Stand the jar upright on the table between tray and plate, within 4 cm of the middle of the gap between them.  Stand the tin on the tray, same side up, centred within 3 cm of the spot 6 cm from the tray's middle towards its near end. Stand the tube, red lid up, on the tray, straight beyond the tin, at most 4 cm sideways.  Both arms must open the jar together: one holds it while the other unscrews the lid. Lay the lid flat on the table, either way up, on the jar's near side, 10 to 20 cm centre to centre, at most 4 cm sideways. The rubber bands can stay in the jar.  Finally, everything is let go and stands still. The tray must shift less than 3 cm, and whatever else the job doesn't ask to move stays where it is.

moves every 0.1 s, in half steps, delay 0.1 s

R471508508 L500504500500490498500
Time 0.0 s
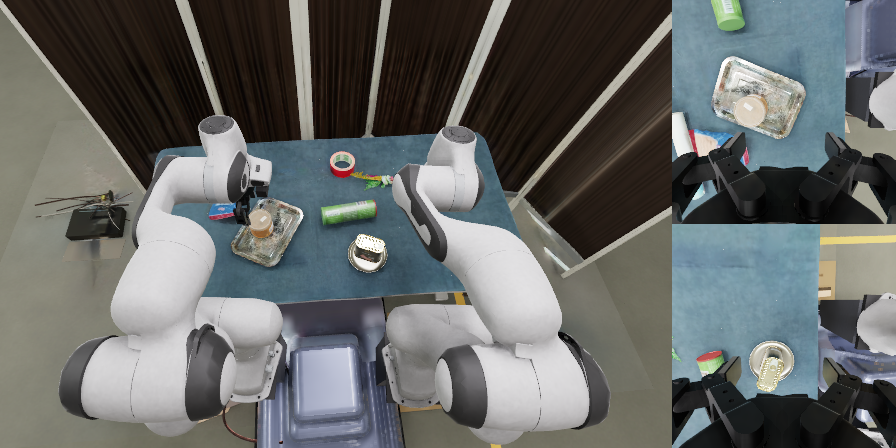C561 R566718374500600494500494400085e565629260 L442715380501600499498499400085e439629263

R445516516 L498508502500480496500
R418524523 L498510502501470492500
R422526521 L498512502501472492500
R416532522 L496518502501472488500
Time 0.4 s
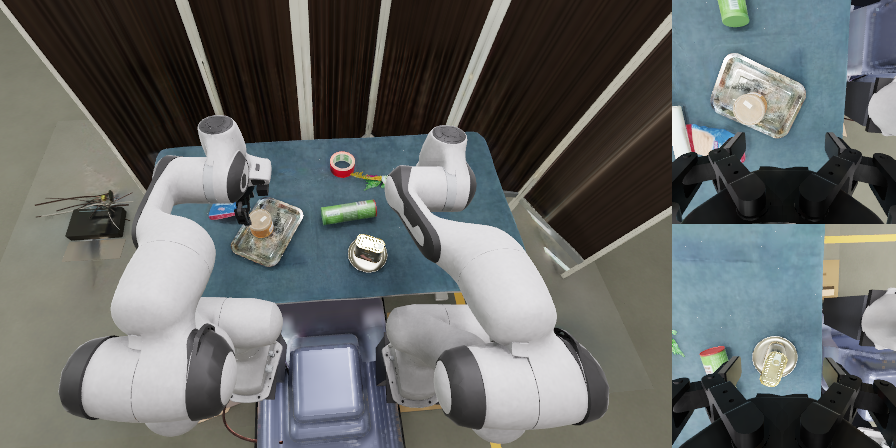C561 R558719376501600496501496400085e564628262 L442715381502600499507499400085e440629263

R414532526498500502500 L496526502503470486500
R406534530 L496532504503466482500
R420528525 L496530502503472484500
R416528526 L496534502503472482500
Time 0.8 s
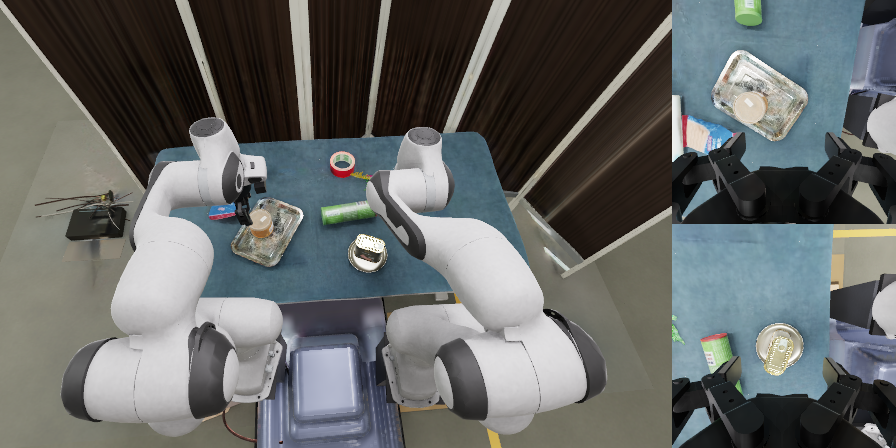C561 R549722379501600497501497400085e564627266 L441717381507600501518499402085e440629263

R414528528 L496534502503472482500
R404530532 L496538504505468480500
R418526527 L496534502505474482500
R414528526 L496536502505474482500
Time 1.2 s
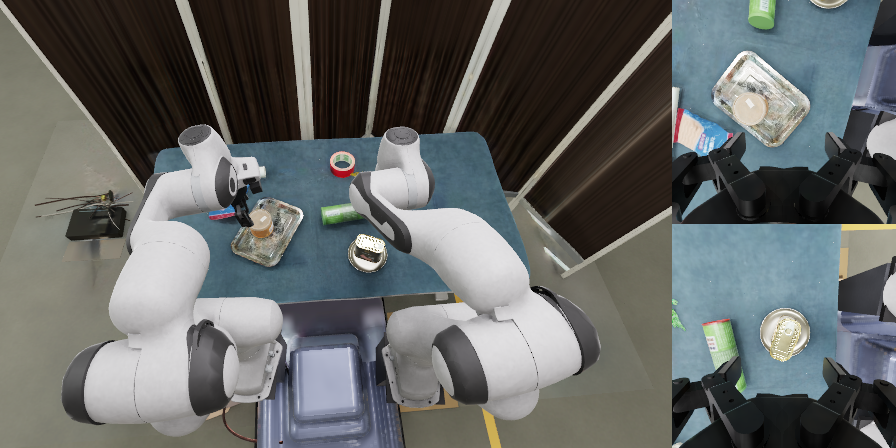C561 R538725382502600498502498400085e563625272 L440720382514599504530499405085e440629263

R410530528496502504500 L496538502507472480500
R402532529 L494540502509470479500
R416530524 L494534500507474480500
R414530524 L494536500509474481500
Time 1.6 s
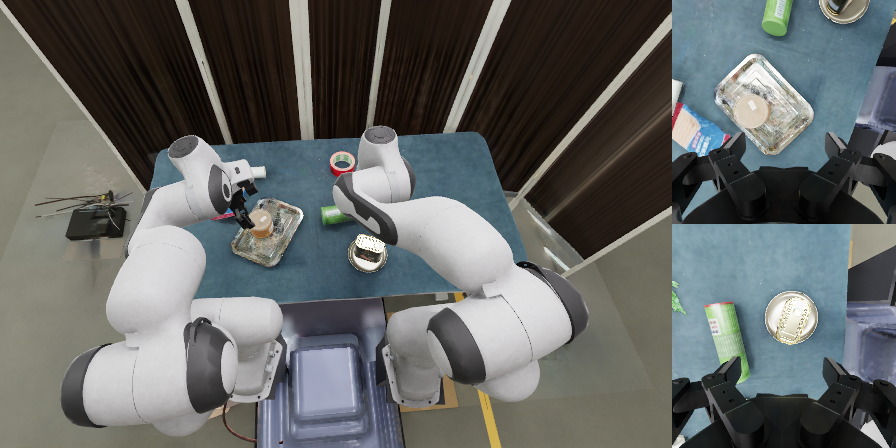C561 R525728386502600498502498400085e561623281 L439725382522597510542499409085e440630263

R410532526496500504500 L494536500511474479500
R402534529 L492538501513472479500
R416530522 L494534498511478483500
R414532524 L492534495511478481500
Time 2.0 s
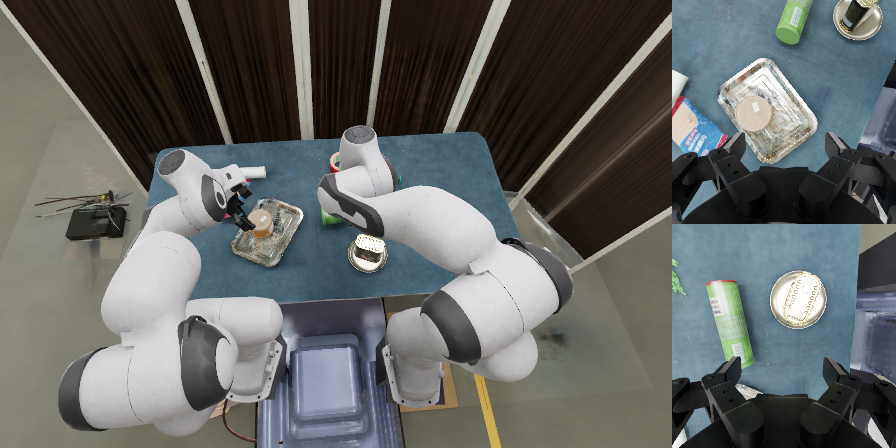C561 R516731389501600499502499400085e559622288 L438729383529594516551499414085e439630262

R414532526 L494534498513478481500
R406534532498502502500 L492538499518478477500
R422530527 L494534498515482483500
R420532529 L496536498515482483500e488504493
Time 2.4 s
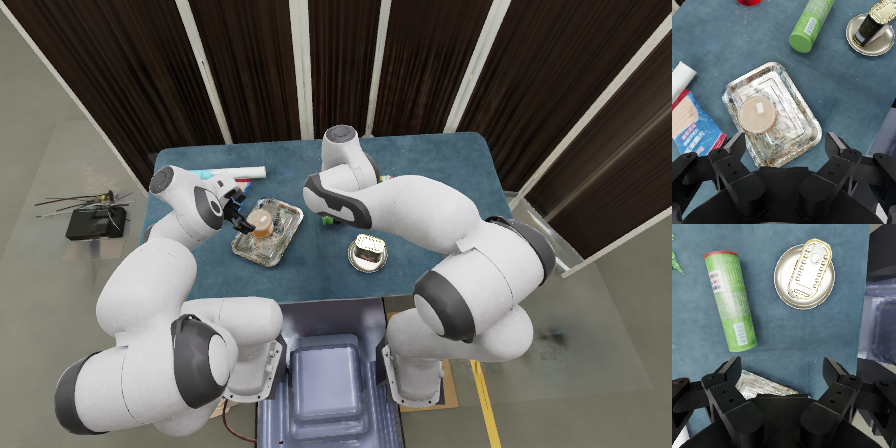C561 R504734392499600498502498400085e557622297 L436733384534591525560499420085e437630262

R418534529 L500536500517482481500
R410534532500500498500 L500538502519480479500
R424532527 L502534500515484483500
R418534529 L498540498515484485500e549480539
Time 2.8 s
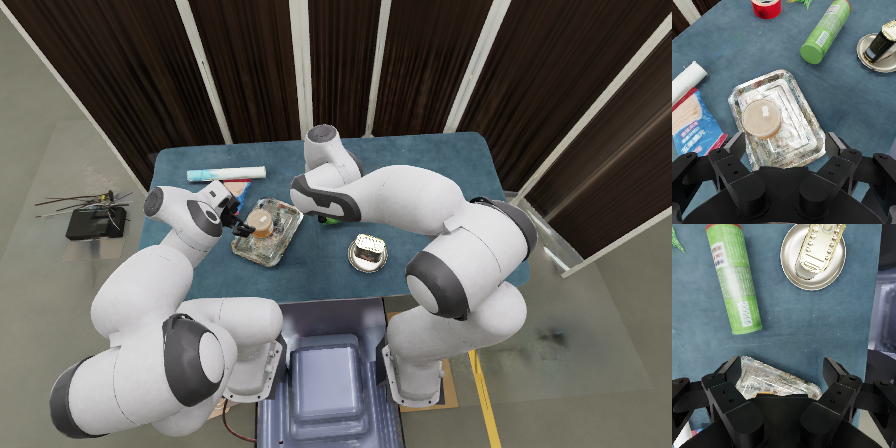C561 R493737395500600499502499400085e554623306 L435737385540584536568499426085e437630262

R416536530 L496544502517482485500e578472565
R408536534 L484554501517480487500
R422532527 L478554497509484493500
R418536527 L480556497509484491500
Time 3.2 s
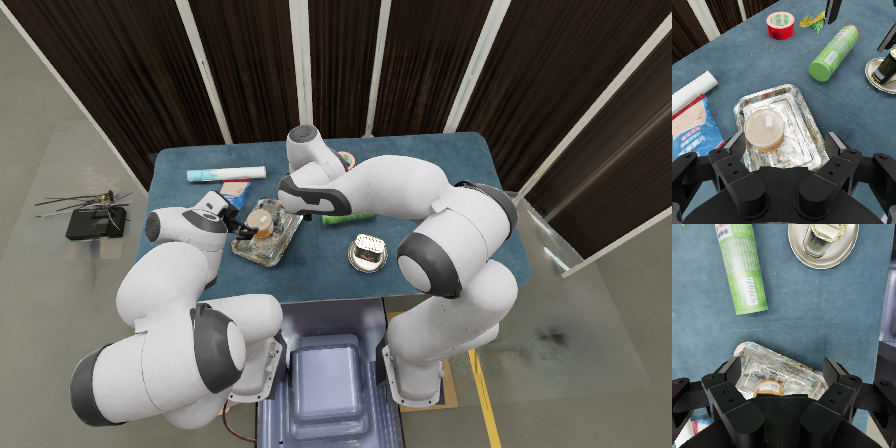C561 R480740398500600499502499400085e551626317 L435742385543576550575501434085e444627268

R416540528498498498500 L488550501513484485500
R406542530 L492548505517482483500
R420538525 L494542502513486487500
R418544523 L494546502513486487500
